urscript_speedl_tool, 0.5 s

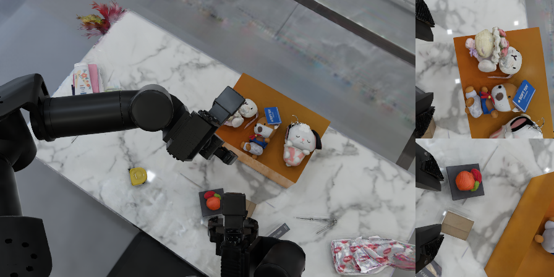R 66 1007 71, 6 91 41, 100 -5 -4, 49. L 20 920 262, 22 95 22, 73 -1 -68, 72. Camera 1122, 0 96 28, 100 0 0

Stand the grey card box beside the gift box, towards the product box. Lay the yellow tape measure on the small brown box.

speedl(in_tool([-0.027, 0.036, -0.007, -0.17, 0.08, 0.36]), a=5) # right
rq_move(100) # right
speedl(in_tool([-0.106, -0.066, 0.015, -0.06, 0.01, 0.20]), a=5) # left
rq_move(31) # left
